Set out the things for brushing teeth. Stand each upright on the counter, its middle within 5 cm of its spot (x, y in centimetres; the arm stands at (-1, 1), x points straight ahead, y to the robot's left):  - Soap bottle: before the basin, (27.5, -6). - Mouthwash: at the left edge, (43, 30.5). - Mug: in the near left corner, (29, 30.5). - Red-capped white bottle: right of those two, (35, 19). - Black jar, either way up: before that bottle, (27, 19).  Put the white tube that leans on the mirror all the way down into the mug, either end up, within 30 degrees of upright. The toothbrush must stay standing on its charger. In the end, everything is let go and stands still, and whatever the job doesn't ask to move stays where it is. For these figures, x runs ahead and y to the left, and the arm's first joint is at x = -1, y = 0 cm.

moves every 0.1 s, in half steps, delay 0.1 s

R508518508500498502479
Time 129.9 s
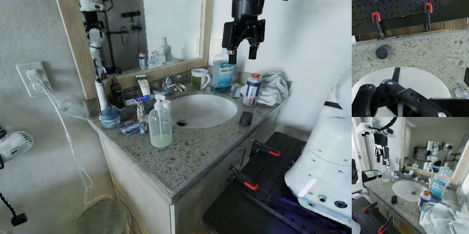C530 R546533377508599493418503442088e633464304

R516534517500496502479
R527554527503494503481
R537568535503492503490
R544574539505490503500
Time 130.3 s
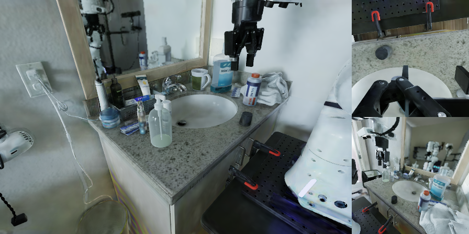C530 R548537378507599493419502442067e633464304

R548576540505490505500
R548574540505490505500
R548574540508490506500
R546574539508490506500
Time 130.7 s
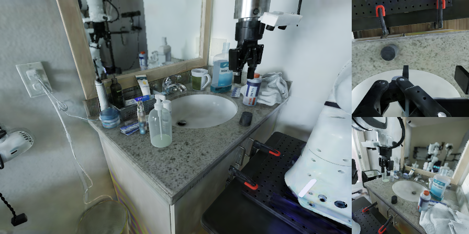C530 R553549384506600494421501439067e634464304

R546574539508490506500
R545572537507488505500
R546572539505488505500
R546574539505488505500
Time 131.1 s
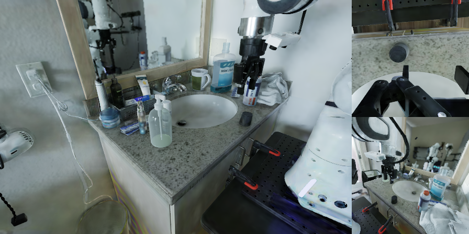C530 R559560389504600496423500436067e633464304

R541572538505490505500
R533554529505492503500
R529546526502492502500
R526538525502492502500
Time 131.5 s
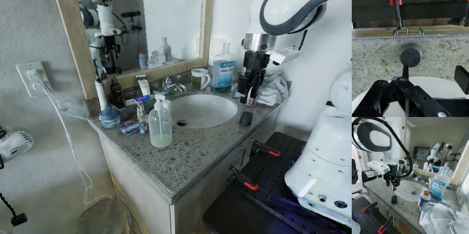C530 R564571394501600498425500433067e631462305

R524536525502492502500
R523532521502494502500
R519526518502494500500
R518522516504494499500
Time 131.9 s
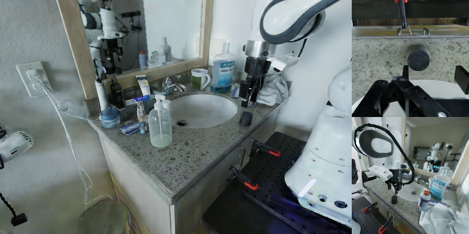C530 R566575396500600498426499432067e629460307

R516518515504494499500
R516518515
R516518515
R518518514
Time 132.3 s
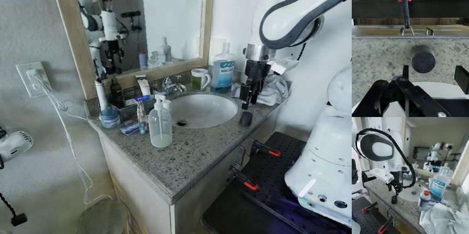C530 R568578398500600499427500431067e627459309

R515514513e501496512
R513510511e504498507
R510506508
R505502505
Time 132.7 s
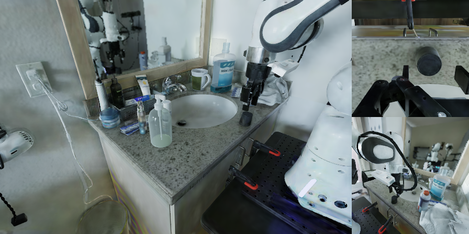C530 R569579399501600499427500432067e627458310

R503502503
R501502504
hold
hold
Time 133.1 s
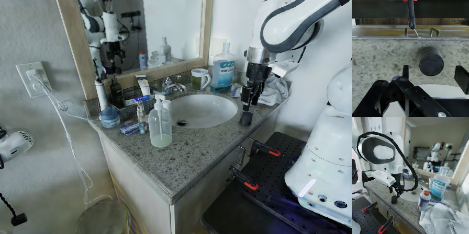C530 R570580399501600500428500431067e627458310

hold
hold
hold
hold
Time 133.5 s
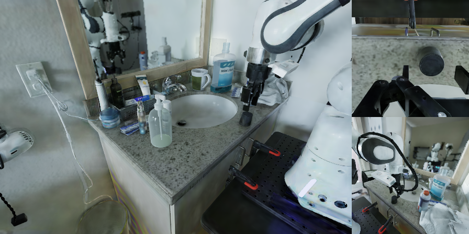C530 R570580399501600500428500430067e627458311

hold
R497512497500500502500
R493526495
R494538493
R497544495
R497540497
